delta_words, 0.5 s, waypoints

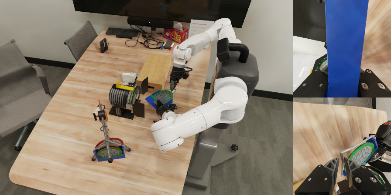R 167 904 969, -20 90 -40, -50 -44 -74, 16. L 51 931 861, -41 28 87, 34 93 -14, 21. Camera 1042, 0 71 70, 100 0 0

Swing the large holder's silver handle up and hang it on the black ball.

R right 7 up 28 away 11 tipaway 0 close 3 L right 2 up 2 away 2 tipaway 1 close 21
